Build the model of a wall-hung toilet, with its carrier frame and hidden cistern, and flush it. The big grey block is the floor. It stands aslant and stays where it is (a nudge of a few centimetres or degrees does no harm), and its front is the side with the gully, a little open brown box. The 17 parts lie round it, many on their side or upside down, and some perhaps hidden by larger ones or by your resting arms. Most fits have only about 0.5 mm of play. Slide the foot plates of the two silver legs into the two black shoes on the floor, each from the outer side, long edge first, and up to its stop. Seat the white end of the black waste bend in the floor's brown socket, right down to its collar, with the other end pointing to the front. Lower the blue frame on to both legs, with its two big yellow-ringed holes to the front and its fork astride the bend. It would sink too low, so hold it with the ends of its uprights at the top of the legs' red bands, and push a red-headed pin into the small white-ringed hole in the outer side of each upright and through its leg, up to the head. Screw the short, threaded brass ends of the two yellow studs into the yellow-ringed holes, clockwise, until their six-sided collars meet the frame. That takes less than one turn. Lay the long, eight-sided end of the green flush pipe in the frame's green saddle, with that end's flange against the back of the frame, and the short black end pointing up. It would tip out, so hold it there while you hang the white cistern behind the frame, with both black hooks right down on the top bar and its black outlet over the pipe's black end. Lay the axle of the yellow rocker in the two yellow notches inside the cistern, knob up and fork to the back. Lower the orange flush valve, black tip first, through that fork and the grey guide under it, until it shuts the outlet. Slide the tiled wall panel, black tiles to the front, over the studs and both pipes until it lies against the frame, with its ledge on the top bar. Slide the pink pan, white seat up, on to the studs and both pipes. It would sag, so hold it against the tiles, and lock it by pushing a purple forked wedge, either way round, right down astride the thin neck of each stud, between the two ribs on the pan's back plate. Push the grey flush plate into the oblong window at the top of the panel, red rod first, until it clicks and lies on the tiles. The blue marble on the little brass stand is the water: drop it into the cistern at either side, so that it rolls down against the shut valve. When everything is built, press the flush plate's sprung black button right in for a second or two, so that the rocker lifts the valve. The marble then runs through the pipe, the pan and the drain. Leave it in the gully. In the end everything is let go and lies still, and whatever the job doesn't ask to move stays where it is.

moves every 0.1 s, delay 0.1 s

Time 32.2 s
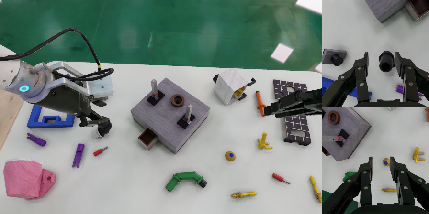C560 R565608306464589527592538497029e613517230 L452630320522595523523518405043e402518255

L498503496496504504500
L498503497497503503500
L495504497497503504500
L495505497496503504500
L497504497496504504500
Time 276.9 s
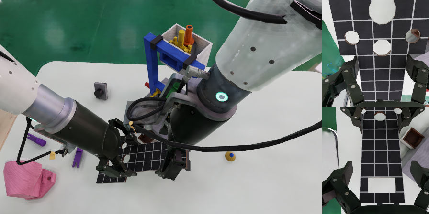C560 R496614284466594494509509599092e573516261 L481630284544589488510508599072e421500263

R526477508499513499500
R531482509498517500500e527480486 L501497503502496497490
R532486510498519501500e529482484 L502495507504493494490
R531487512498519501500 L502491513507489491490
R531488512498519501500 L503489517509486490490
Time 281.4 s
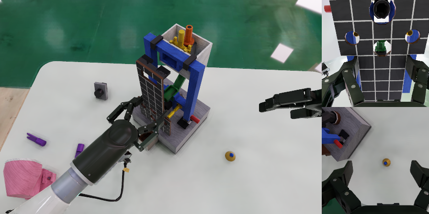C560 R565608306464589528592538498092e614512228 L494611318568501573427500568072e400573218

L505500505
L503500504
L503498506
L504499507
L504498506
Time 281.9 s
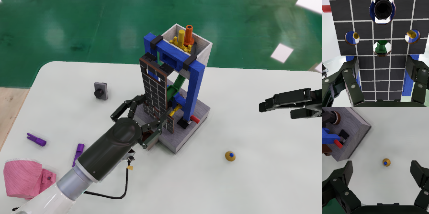C560 R565608306464589528592538498092e614512228 L496612320568501574426500568072e402574219

L504498506
L504498507
L503498506
L503498506
L504499507
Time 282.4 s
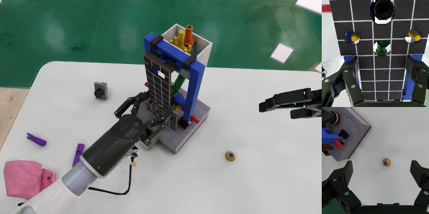C560 R565608306464589528592538498092e614512228 L498612322568501574426500568072e403574221

L504499506
L503498506
L503499506
L503499506
L503499505
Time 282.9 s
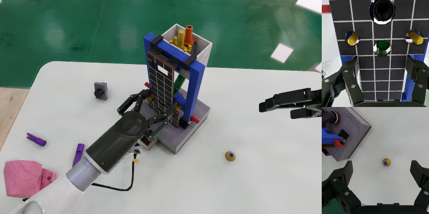C560 R565608306464589528592538498092e614512228 L500612324568501574426500568072e405575222

L502499504
L502499504
L502499503
L503499503
L503499504
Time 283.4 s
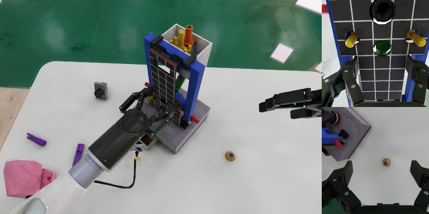C560 R565608306464589528592538498092e614512228 L501612326568500574426500568072e406575223

L504499505
L505499506
L506498506
L504498505
L504499504
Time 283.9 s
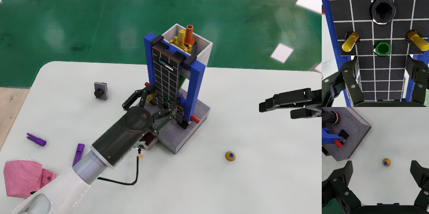C560 R565608306464589528592538498092e614512228 L503612328567501574426500567072e408575224

L504499504
L504499504
L503499503
L502499503
L502499502
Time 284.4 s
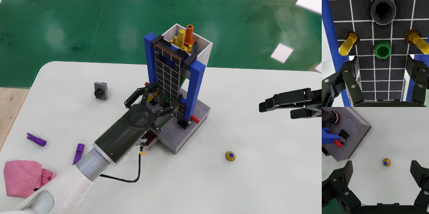C560 R565608306464589528592538498092e614512228 L504612329567500574426500567072e409576225

L503499502
L503499503
L503499502
L500500500
hold
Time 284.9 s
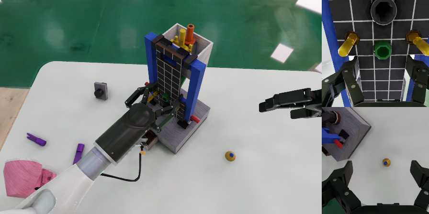C560 R565608306464589528592538498092e614512228 L504612330567500574426500567072e410576226

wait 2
L500500500500500500519
L500500500500500500519
L500500500500500500515
L500501500500500500505
hold
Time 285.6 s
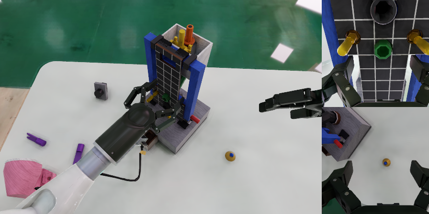C560 R565608306464589528592538498092e614512228 L504611330567500574426500567089e409576226

hold
hold
L492500491
L484500482
L476503477
L473504475
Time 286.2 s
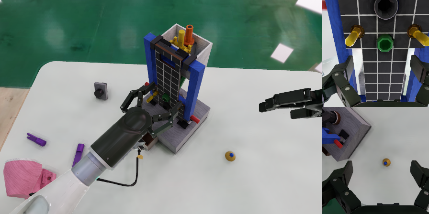C560 R565608306464589528592538498092e614512228 L501611325568499574426501568090e406575223

L470503475501500505505
L468502477501502509505
L466501484503503514500
L466501489504504519500
L468499491505506520500
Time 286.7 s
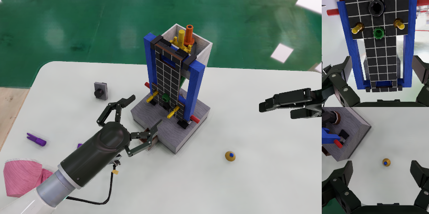C560 R565608306464589528592538498092e614512228 L489610314570507571430489570094e392566217

L467498492505506520500
L467497493506507519500
L467496493506507519500
L467496494506508519500
L468495494506508518500
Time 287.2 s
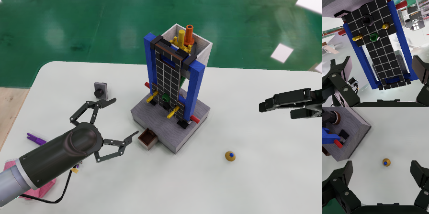C560 R565608306464589528592538498092e614512228 L476610308574525563448463577094e379546215

L468495495507508518500
L469495494506509518500
L469497495505510518500
L469496497506510518500
L470496498506509518500
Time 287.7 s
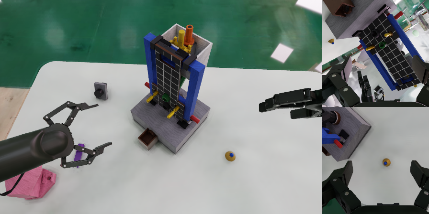C560 R565608306464589528592538498092e614512228 L462611303574543552476445580094e374530214

L471497497505509518500
L472497497504510518500
L473496497504511518500
L473496498504511518500
L473497497503511518500
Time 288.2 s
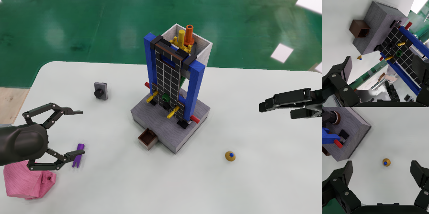C560 R565608306464589528592538498092e614512228 L449612298566563541508440580094e372520212

L474498496503511517500
L475498496503512517500
L476500494501512516500
L476500495501512516500
L475501494501513516500
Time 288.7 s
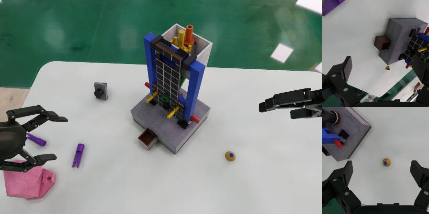C560 R565608306464589528592538498092e614512228 L436614294551580531541446574094e373514214

L476502494501513516500
L476504494500513515500e505496513
L476505493500514515500e505497513
L475509489499515514500
L475509489498516514500
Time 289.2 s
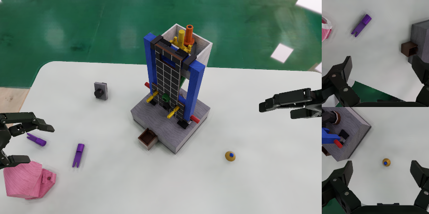C560 R565608306464589528592538498092e614512228 L423616289534592521569461560094e375510220

L474508492498515513500
L475509492498515513500
L475509491498515512500
L475509491497516512500
L477509492497514511500
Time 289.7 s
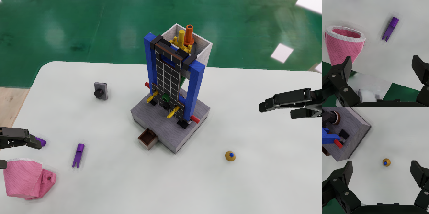C560 R565608306464589528592538498092e614512228 L410621284517598510590481539094e379508227

L481507494497512509500
L484506494497510507500
L491504496498506504500
L493504496498505503500
L491504496498505504500
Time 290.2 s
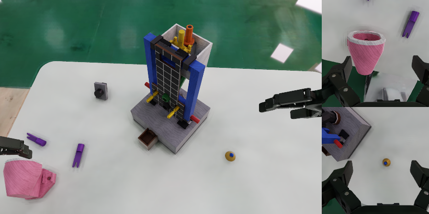C560 R565608306464589528592538498092e614512228 L403623282506600504597493523094e382507233

L491504496498505504500
L493504497498505503500
L493504497498504503500
L492503496498504503500
L493503496498504503500
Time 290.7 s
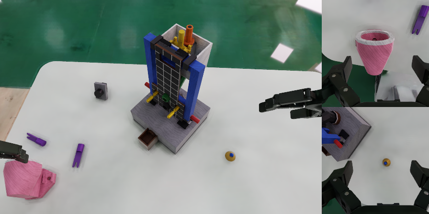C560 R565608306464589528592538498092e614512228 L399625280501600501599499515094e383506235

L495502498499502502500
L498502499
hold
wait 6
L499510500
L498520499
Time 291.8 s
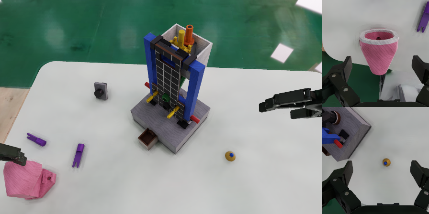C560 R565608306464589528592538498092e614512228 L397626280499600500599501513094e384507236

L497527498
L498526498
L498517497
L499514498
L499513500
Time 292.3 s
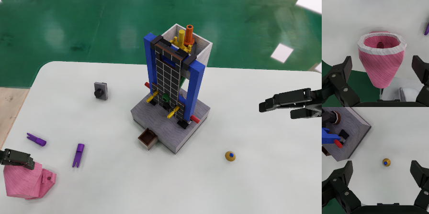C560 R565608306464589528592538498092e614512228 L397636280499600500599501513094e384511237

L499513499500501500500
L500510500
L500508500
L500508500
L500508500
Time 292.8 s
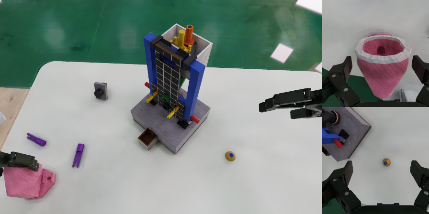C560 R565608306464589528592538498092e614512228 L396642280499600500599501512094e384514238

L499508500
L500507500
L500504500499500500472
L500502500499500500472
L502500500500500500480
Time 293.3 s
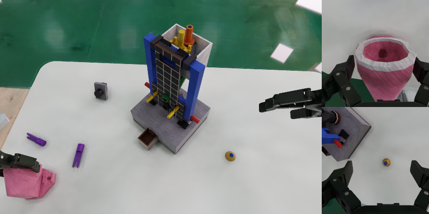C560 R565608306464589528592538498092e614512228 L396645280498600500599502512083e385516239

L501500499500500500489
L501500499500500500489
L501500499500499500489
hold
hold
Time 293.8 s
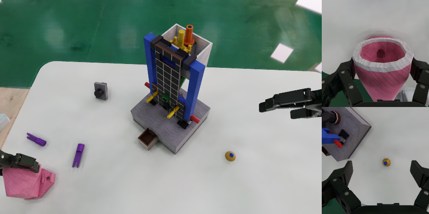C560 R565608306464589528592538498092e614512228 L396644280498600500599502512078e385515238

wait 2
L501488499
L501475499
L503464504502501499490
L506459506503501498490
L517469508507504492490
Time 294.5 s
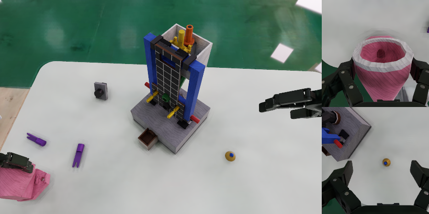C560 R565608306464589528592538498092e614512228 L397635278498600500599502510078e383512236

L527480510510508488490
L529488507510508486490
L529491507510508485490
L528493507510507485490
L527494504510507486490
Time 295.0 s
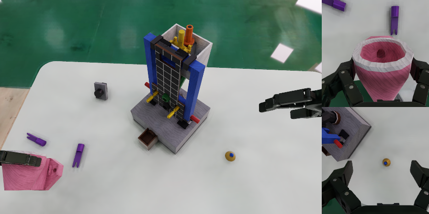C560 R565608306464589528592538498092e614512228 L410627282521597514598480492078e376512222

L527494505511507486490
L526494505512507486490
L524494504512505487490
L523494504513504488490
L523494504514505489490
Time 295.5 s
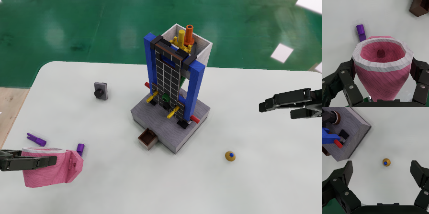C560 R565608306464589528592538498092e614512228 L424624285545585529588463470078e372517210

L522495504514504489490
L522495504514503490490
L522496503514501491490
L523496502515501491490
L523497501515501491490
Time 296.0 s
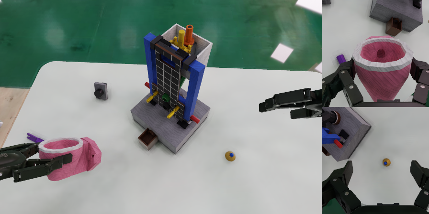C560 R565608306464589528592538498092e614512228 L436621288561565545577463448078e370519203

L524498503516499492490
L528497503517499492490
L532496503518498492490
L533496504518498493490e506538506
L535496503518497494490e508544503
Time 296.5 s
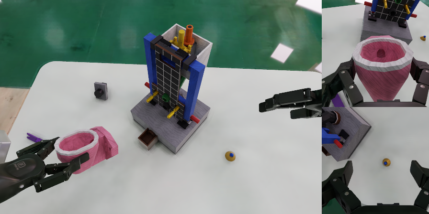C560 R565608306464589528592538498092e614512228 L448618291568542561573476436078e372527204

L537499498516496494490
L538498499515496496490
L540491505516496496490
L527494503510497496490
L526495505510499494490
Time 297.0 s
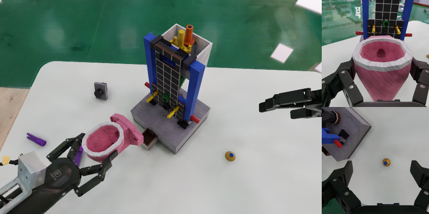C560 R565608306464589528592538498092e614512228 L465616293566518573575494434078e378549205

L525493509514500495490
L525491506511501495490
L520496507505501497490
L514500512503500498490
L513499514503499498490
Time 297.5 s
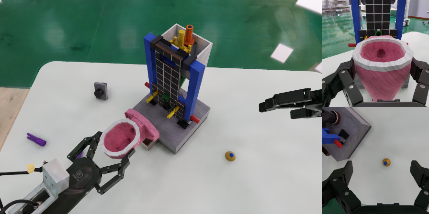C560 R565608306464589528592538498092e614512228 L474617296566506575575500434078e386563206

L510496511503499498490
L507497510
L505497509
L505496509
L504497509
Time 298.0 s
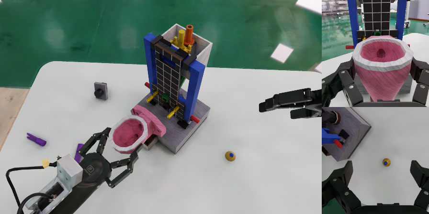C560 R565608306464589528592538498092e614512228 L478619299566504575575501434078e390568208

L504498510
L504498510
L503496508
L501494505
L500494504
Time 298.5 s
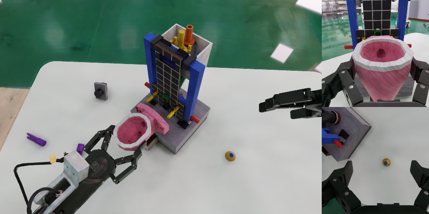C560 R565608306464589528592538498092e614512228 L480620301566503575575501434078e392569209

L500494504
L499495504
L499494504
L500495503
L500497502
hold
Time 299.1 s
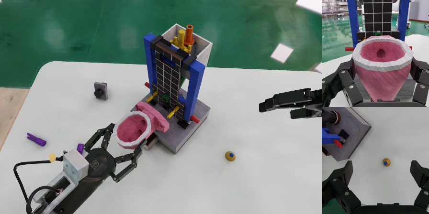C560 R565608306464589528592538498092e614512228 L480619302566503575575501434078e392569209

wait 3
L502499503
L504499505
L503500504501500500490
L503500504
L504500504
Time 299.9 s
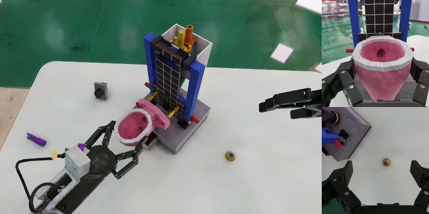C560 R565608306464589528592538498092e614512228 L480619304566502575575501434078e393570210

L504500504
L503501503
L503501503
L503501503
L504500504
